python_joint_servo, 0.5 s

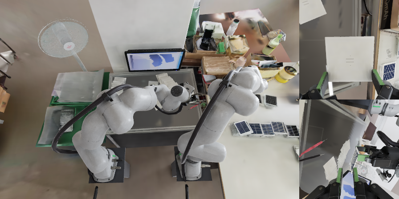R joints -16 26 -35 -112 42 73 92, 378 -485 191, -6 89 -45, -35 41 85, 25. L joints -50 27 -8 -112 7 167 -68, 374 -327 151, 22 -42 -88, 6 -90 44, 90. Camera -166 -30 1246, 46 0 -89, -2 -100 -1
right.servo_j([-0.280, 0.462, -0.603, -1.954, 0.741, 1.274, 1.603])
right.gripper.move(0.025)
left.servo_j([-0.881, 0.468, -0.145, -1.963, 0.124, 2.916, -1.189])
left.gripper.move(0.090)

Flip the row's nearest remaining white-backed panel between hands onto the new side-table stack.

right.servo_j([-0.143, 0.351, -0.613, -2.088, 0.834, 1.392, 1.914])
left.servo_j([-0.845, 0.444, -0.186, -1.984, 0.112, 2.936, -1.156])
left.gripper.move(0.080)
